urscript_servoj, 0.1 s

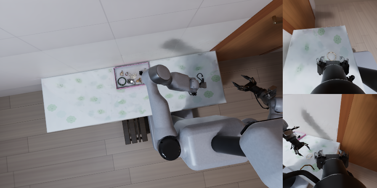R joints -120 58 82 114 31 -20 -51, 288 -438 231, 71 33 -62, 40 -92 -3, 88. L joints 156 89 -80 -97 -84 27 -6, 276 -176 61, -5 -40 -92, -99 10 0, 79. Camera 212 297 1284, 8 -2 -100, -17 -99 0
servoj([-2.0946, 1.0038, 1.4398, 1.9871, 0.5350, -0.3562, -0.8857]) # right
rq_move(0) # right
servoj([2.7248, 1.5571, -1.3989, -1.6880, -1.4577, 0.4629, -0.1003]) # left
rq_move(27) # left

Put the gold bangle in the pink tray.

servoj([2.7295, 1.5676, -1.4048, -1.6838, -1.4650, 0.4691, -0.1100]) # left
rq_move(25) # left
